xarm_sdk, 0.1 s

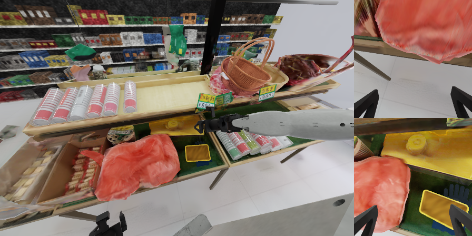R 491 -307 394, 71 16 -68, -5 -96 -28, 89. L 376 294 130, 78 6 -62, -2 -99 -12, 89. Base. Head -28 42. Camera 177 27 858, 65 -35 -67, -47 -88 0
right.set_servo_cartesian([491.1, -307.0, 394.3, -157.8, -42.5, -18.7])
right.set_gripper_position(839)
left.set_servo_cartesian([376.2, 293.9, 130.3, -168.7, -50.8, -10.0])
left.set_gripper_position(844)
base.move(0.0, 0.0, 0.0)
head.move(-28.0, 42.2)

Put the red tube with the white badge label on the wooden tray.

right.set_servo_cartesian([477.3, -326.7, 379.3, -158.3, -42.3, -18.5])
right.set_gripper_position(847)
